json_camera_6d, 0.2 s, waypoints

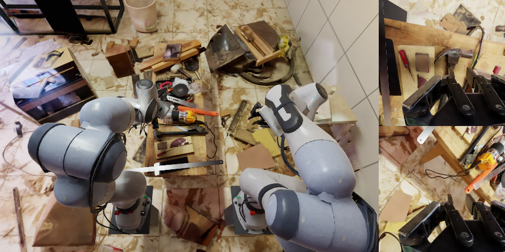R 310 -28 1001, -43 27 86, -63 -78 -7, 30. L -187 -6 1134, -2 48 87, -24 -85 47, 29. Camera 1118, 0 -48 -88
{"right": {"position": [0.310, -0.028, 1.001], "rotation": [-0.648, 0.566, -0.509, -0.625, -0.777, -0.069], "gripper": 0.030}, "left": {"position": [-0.187, -0.006, 1.134], "rotation": [-0.970, 0.202, -0.132, -0.241, -0.851, 0.466], "gripper": 0.029}}

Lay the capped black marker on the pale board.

{"right": {"position": [0.309, -0.027, 1.000], "rotation": [-0.648, 0.567, -0.508, -0.625, -0.777, -0.069], "gripper": 0.030}, "left": {"position": [-0.188, -0.057, 1.155], "rotation": [-0.971, 0.199, -0.129, -0.237, -0.820, 0.520], "gripper": 0.024}}
